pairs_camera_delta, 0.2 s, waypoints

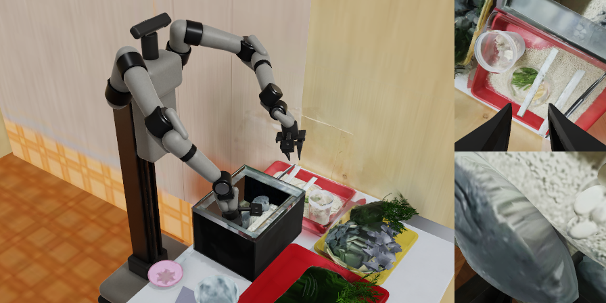R 29 265 1880, 17 57 80, 5 81 -58, 29. L 240 20 1858, 19 88 44, -96 7 28, 33. Camera 1337, 0 -83 -56

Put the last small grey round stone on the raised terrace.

R: position x=-4 y=+8 z=+12 rotation rx=+0.1 ry=+0.0 rz=+0.4 grip=-5 | L: position x=+0 y=+0 z=+0 rotation rx=+0.1 ry=+0.4 rz=+0.7 grip=+1
